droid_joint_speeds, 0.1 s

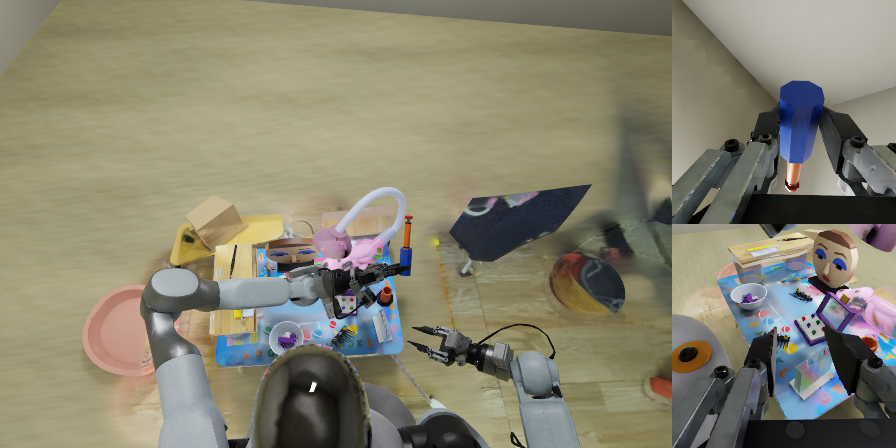R joints -119 49 76 122 38 0 -67, 251 -239 229, 43 82 -37, 89 -46 0, 37. L joints -23 -68 91 -93 37 16 -57, 388 -219 385, 0 -91 42, 54 -35 -76, 28. Camera 42 -32 1288, 47 -2 -88, -7 -100 -1

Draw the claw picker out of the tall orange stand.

[0.00, 0.00, 0.00, 0.00, 0.00, 0.00, 0.00, 0.61, -0.02, 0.03, 0.04, 0.14, 0.90, 0.19, -0.01, 1.00]
